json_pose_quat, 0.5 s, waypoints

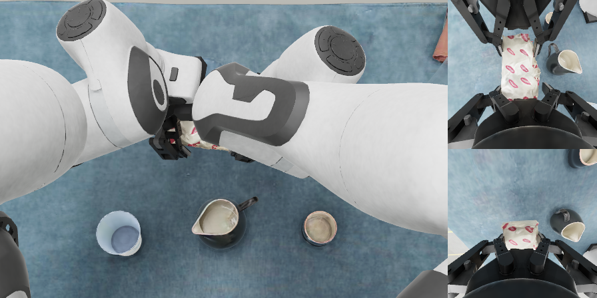R 382 -38 109, 6 34 -94, -99 14 -1, 65. L 387 46 108, -6 -34 -94, -99 16 1, 85. Camera 38 -10 1006, 33 0 -94, -1 -100 0
{"right": {"position": [0.382, -0.038, 0.109], "rotation": [0.134, -0.647, 0.742, 0.110], "gripper": 0.065}, "left": {"position": [0.387, 0.046, 0.108], "rotation": [0.136, 0.637, -0.751, 0.111], "gripper": 0.085}}

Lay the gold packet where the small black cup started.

{"right": {"position": [0.381, -0.045, 0.106], "rotation": [0.131, -0.644, 0.746, 0.112], "gripper": 0.025}, "left": {"position": [0.390, 0.083, 0.161], "rotation": [0.134, 0.635, -0.753, 0.112]}}
